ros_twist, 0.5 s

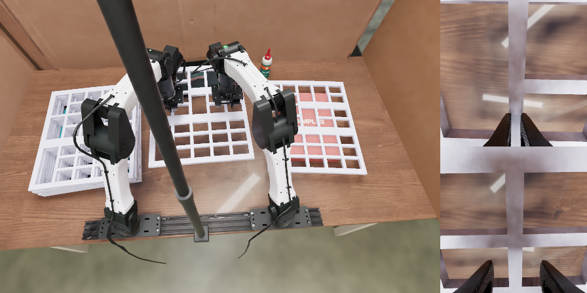R 386 -92 151, 5 -1 -100, 4 -100 1, 38. L 380 105 153, 7 0 -100, 4 -100 0, 8. Camera -162 -45 873, 47 -2 -88, -5 -100 -1

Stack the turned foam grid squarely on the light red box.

right_twist: {linear: {x: -0.002, y: 0.003, z: -0.001}, angular: {x: 0.00, y: 0.00, z: 0.01}}
right_gripper: {position: 0.000}
left_twist: {linear: {x: 0.000, y: 0.000, z: 0.000}, angular: {x: 0.00, y: 0.00, z: 0.00}}
left_gripper: {position: 0.000}
